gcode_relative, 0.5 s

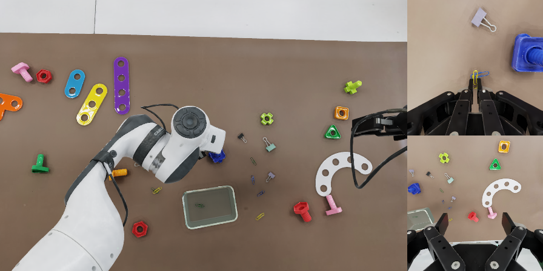R 539 -356 346, -2 1 -100, -8 -100 -1, 88. L 560 28 13, 0 0 -100, -87 -49 0, 8. Camera 451 16 883, 15 -3 -99, 1 -100 3

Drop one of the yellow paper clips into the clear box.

T2 G91 G1 X-12.4 Y-2.8 Z65.6 A-0.1 B0.2 C0.0 S0.1
